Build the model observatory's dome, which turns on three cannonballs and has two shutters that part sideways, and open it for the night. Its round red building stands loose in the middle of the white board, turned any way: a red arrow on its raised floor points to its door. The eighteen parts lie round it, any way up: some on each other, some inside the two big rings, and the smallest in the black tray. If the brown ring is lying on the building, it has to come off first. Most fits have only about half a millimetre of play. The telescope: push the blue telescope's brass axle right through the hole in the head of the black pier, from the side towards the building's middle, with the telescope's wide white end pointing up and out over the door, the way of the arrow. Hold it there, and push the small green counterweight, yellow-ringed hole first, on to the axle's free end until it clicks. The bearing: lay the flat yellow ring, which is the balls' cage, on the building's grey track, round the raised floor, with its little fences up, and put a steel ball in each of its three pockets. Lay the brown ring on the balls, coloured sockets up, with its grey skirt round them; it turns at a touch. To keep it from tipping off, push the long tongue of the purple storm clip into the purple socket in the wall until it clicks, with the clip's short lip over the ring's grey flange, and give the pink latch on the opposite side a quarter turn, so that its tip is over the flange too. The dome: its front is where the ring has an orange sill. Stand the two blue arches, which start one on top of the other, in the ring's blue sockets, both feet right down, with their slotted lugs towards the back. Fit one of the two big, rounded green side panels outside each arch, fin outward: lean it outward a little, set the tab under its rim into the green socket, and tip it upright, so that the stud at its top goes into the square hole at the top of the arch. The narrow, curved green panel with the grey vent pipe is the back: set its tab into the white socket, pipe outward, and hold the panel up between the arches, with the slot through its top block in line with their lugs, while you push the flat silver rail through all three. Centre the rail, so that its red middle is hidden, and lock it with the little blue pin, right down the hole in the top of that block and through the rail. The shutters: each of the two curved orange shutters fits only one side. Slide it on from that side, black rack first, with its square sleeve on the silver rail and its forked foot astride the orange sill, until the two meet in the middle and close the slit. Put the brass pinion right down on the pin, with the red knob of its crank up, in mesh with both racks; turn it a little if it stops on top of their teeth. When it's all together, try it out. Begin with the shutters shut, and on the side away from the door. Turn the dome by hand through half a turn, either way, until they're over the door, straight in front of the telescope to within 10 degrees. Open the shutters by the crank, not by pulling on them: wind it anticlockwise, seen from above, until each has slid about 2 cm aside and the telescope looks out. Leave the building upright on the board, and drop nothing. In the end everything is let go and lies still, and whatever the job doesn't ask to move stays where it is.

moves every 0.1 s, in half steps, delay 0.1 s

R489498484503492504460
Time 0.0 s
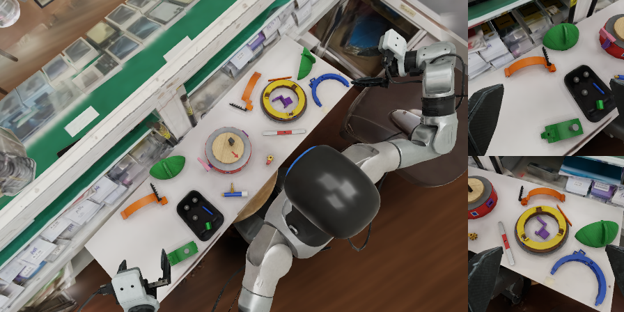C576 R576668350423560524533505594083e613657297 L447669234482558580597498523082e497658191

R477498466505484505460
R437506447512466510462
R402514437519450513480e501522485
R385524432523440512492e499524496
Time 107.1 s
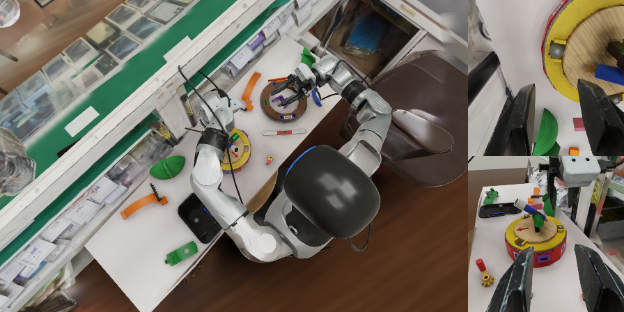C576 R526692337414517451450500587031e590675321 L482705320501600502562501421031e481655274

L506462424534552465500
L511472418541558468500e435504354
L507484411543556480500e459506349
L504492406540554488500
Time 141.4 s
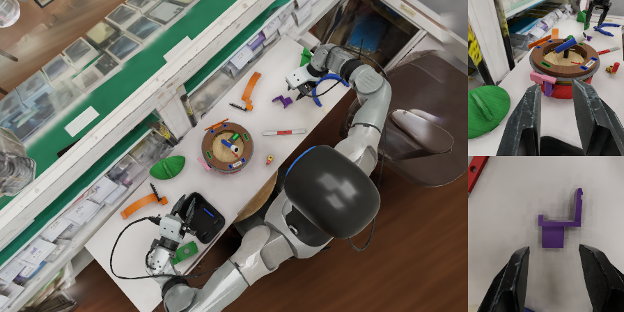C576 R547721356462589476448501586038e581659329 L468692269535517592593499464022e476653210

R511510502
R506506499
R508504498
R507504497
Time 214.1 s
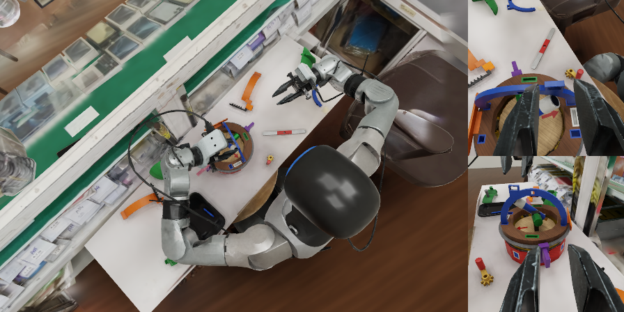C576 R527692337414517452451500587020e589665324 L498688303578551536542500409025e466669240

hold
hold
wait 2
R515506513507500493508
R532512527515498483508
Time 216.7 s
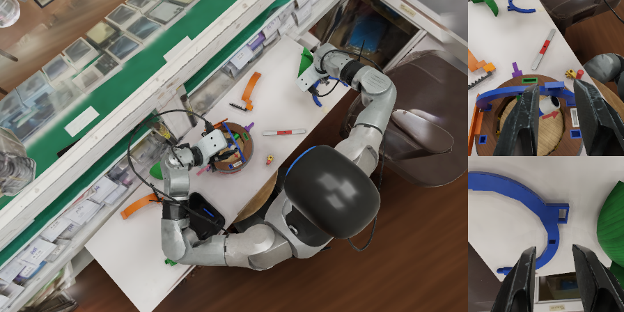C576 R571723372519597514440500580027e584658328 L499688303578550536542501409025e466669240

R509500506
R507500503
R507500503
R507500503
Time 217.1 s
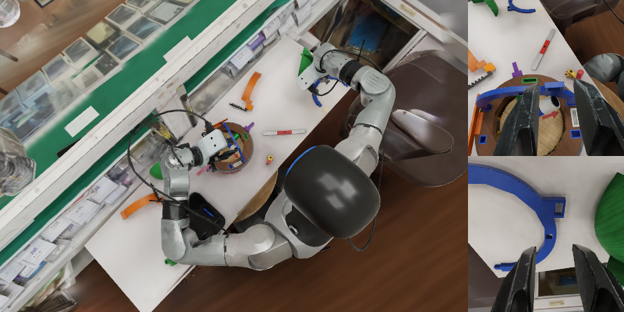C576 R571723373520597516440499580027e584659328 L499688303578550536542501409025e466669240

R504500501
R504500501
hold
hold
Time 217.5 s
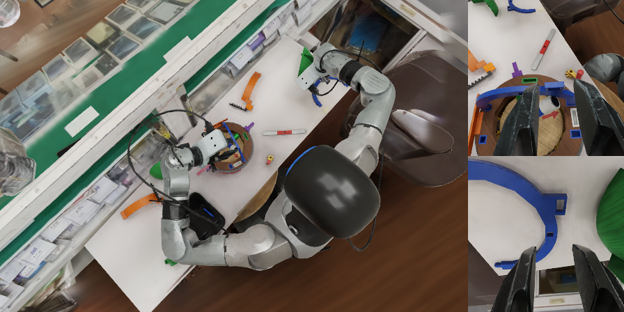C576 R572723373521596516440500580027e583659328 L499688303578550536542501409025e466669240

hold
R505514503
R509524506500500498500
R512526508
R514520508
R511518506
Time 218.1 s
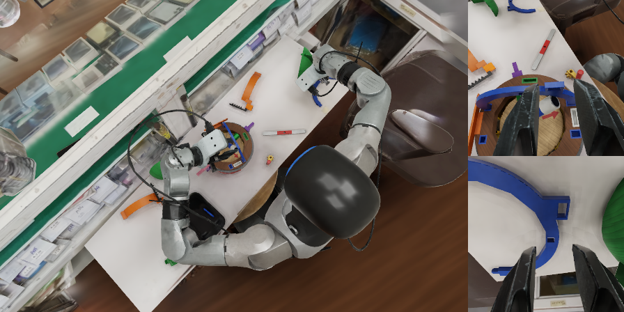C576 R573726374522596515441501581027e582661329 L499688303578550536542501409025e466669240

R507516505
R504510501
R506508501
R504510501
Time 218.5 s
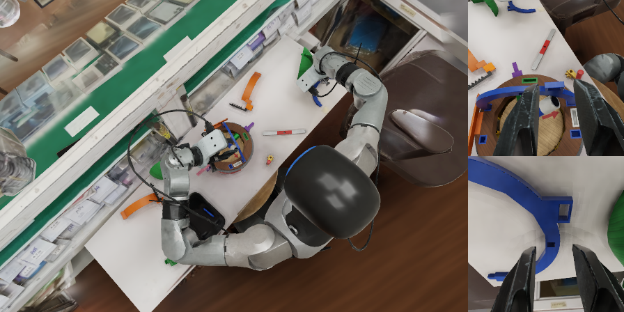C576 R574729374522596516441501581027e581663329 L499688303578550536542501409025e466669240

R507512503
R506514501
R506510501
R504506499
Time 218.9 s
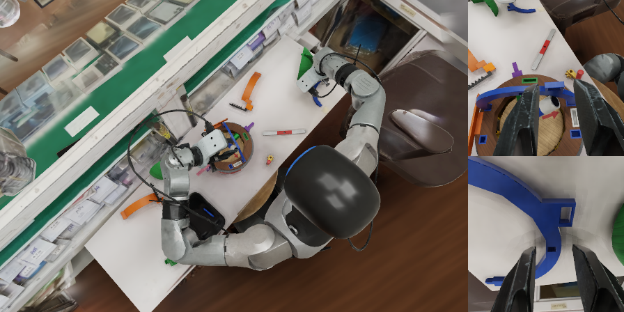C576 R575730375522596516441500581027e580664329 L499688303578550536542501409025e466669240

R502502500
hold
hold
R502502500498500498472
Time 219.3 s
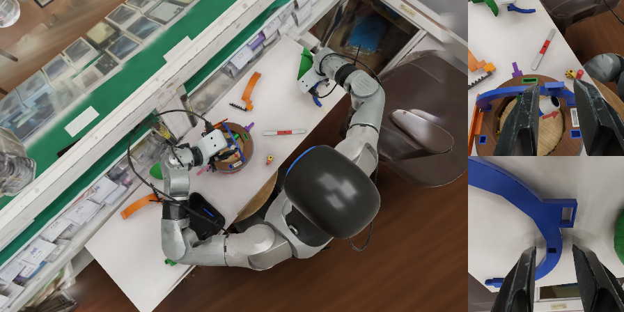C576 R575731375522596516441501581027e580665329 L499688303578550536542501409025e466669240

R500500500498500498472
R500500500500500498486
R500500500500498500488
R500500500500500500488
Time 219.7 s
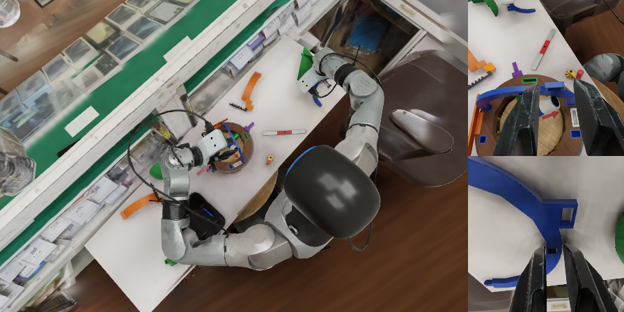C576 R575731375523596515441501581012e580665329 L499688303578550536542501409025e466669240

R500500500500500500488
hold
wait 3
R500484500
R500470500
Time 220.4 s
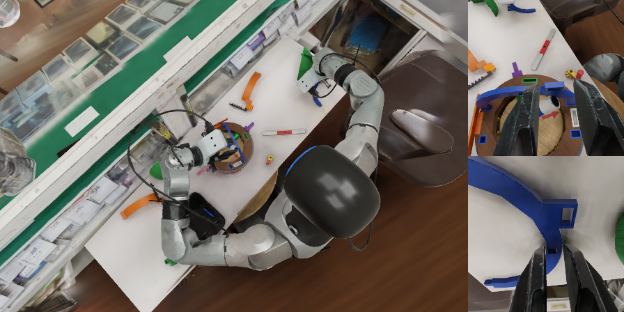C576 R575731375523596515441501581012e580664329 L499688303578550536542501409025e466669240

R498460498
R494456499
R492470500
R492486500
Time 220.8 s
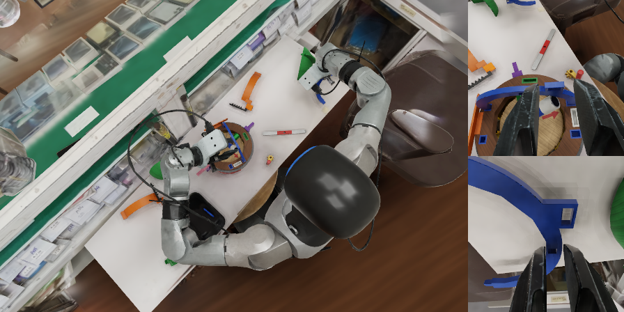C576 R576725375524596516441502580012e582661329 L499688303578550536542501409025e466669240

R494496501
R494496503
R496496503
R496496503
R496496503
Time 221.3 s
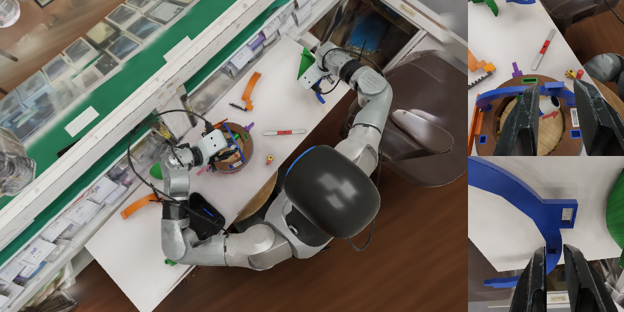C576 R575724375523596516440502580012e582660329 L499688303578550536542501409025e466669240

hold
hold
hold
hold
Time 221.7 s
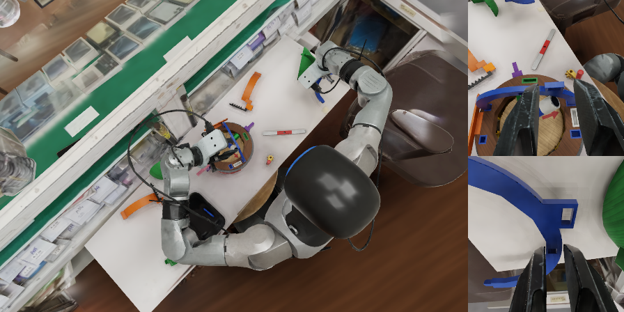C576 R575723375523596516441501580012e583659328 L499688303578550536542501409025e466669239

R484484491499492506490 L482486499507496493506
R468468480498486513490 L463472499514492487506
R435456458499472525490 L443450503527482472500
R409454440496462533490 L432436507535476461500
R391452431497454539490 L432428505532472455500
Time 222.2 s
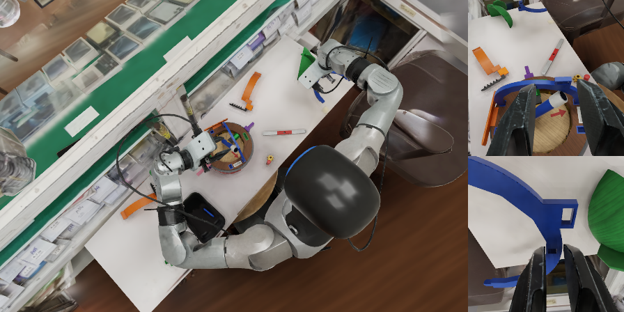C576 R570717371513598518434495575012e587654327 L492683303580538546548505413030e467670237

R384452428498452543490 L433426501524472457500
R384452427498450543490 L446436494513476463500
R384452427498450543490 L453444489504478469500
R386450428498452543490 L468460490499482476500
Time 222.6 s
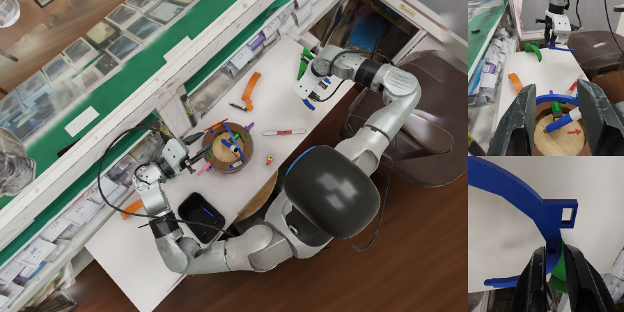C576 R552708360485597517419478555012e591647323 L481671303577513562562503422030e467671233

R387448430500452543490 L476470492496486480500
R389448430502452542490 L489486496497492486500
R388448428502452542490 L496496499497496493500
R388448428500452543490e489530516
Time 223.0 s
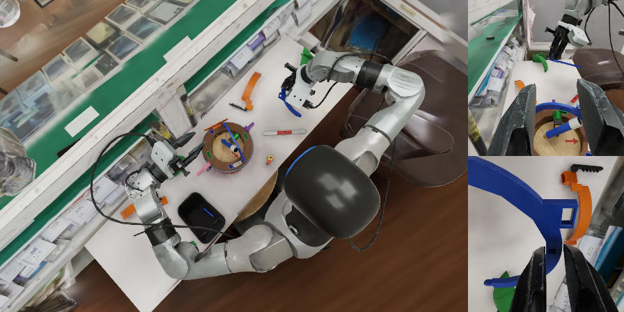C576 R533699350458590511415457531012e591646322 L477666302573506568568496427030e467670231

R388446428500450543490e482544522
R391442433504452542490
R392436437508452541490
R396442436508454539490
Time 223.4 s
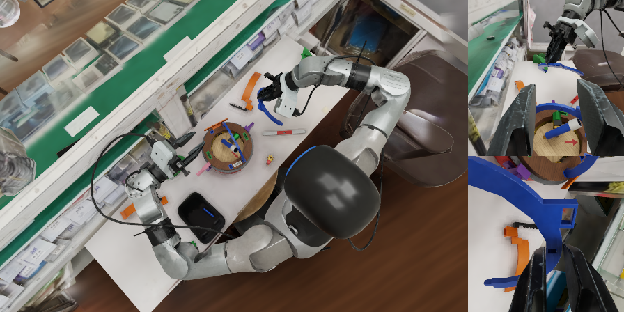C576 R513690337436576494423436507012e587652326 L477666302573506568568495427030e467670231

R400444438507456537490
R403444439507456537490
R403444439505456538490e412544519
R412452446504462532490e412536511
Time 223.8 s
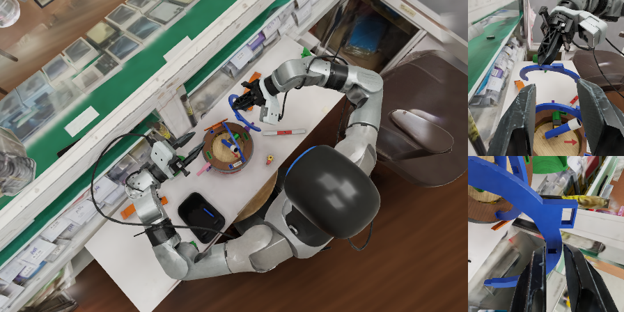C576 R495680325424560476442420485012e575659331 L477666302573506568568495427030e467670230

R422452454505468527490
R438456465506476521490
R448462465503478518490
R464472470500486512490
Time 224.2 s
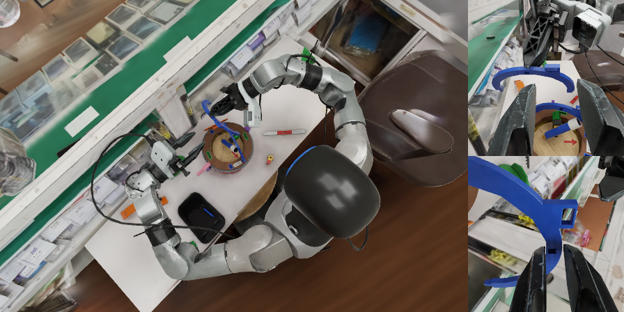C576 R481673318421549463458413474012e561662332 L477666302573506568568495427030e467670230

R473474475500490508490
R484482483499494506490
R491486485499494504490
R498492488
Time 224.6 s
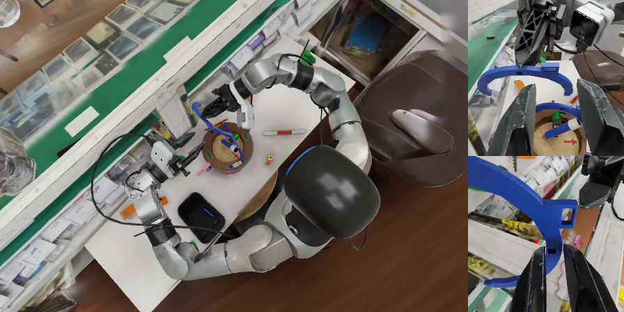C576 R477670315421547460462412472013e556662332 L477666302573506568568495427030e467670230

R498490488
R497490486
R497490486
R498492490
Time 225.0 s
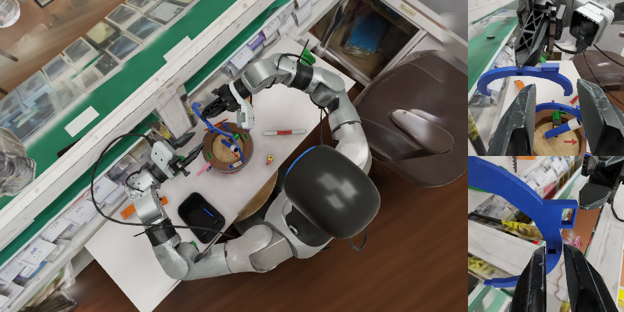C576 R477670315421547459463412471013e556662332 L477666302573506568568495427030e467670230

R498492492
R499494494
R499496496
hold
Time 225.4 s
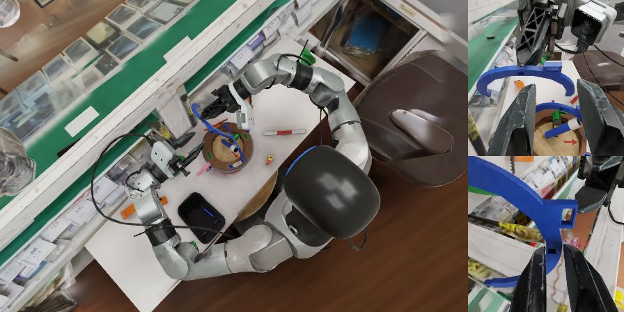C576 R477669314421546458464411471013e555662331 L477666302573506568568495427030e467670230

hold
hold
L512500510
L520500519502498500500
L525500522
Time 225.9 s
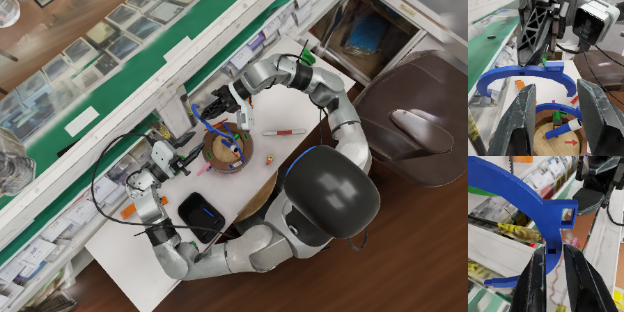C576 R477669314421545458464411471013e555662331 L478666303572506569569495428030e467670230

L519500515
L515500513
L515500513
L515500513
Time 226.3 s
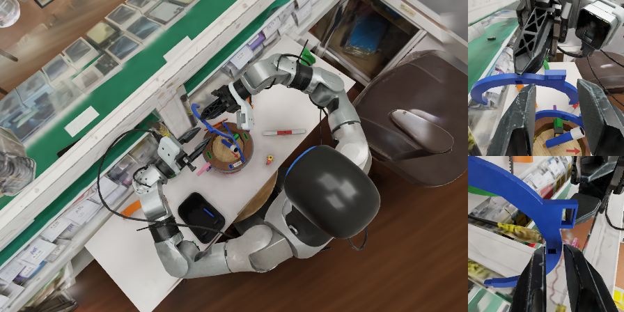C576 R477669314421545458464411471013e555662331 L481667306572505569570495428030e467671231

L512496508
L510496508
L512496510
L512496512
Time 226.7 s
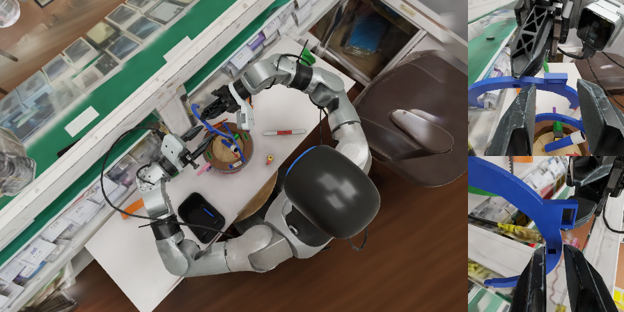C576 R477669314421545458464411471013e555662331 L482667307572505569570494428030e467671232

L512496512
L512496508
L511496506
R499500496 L511496504
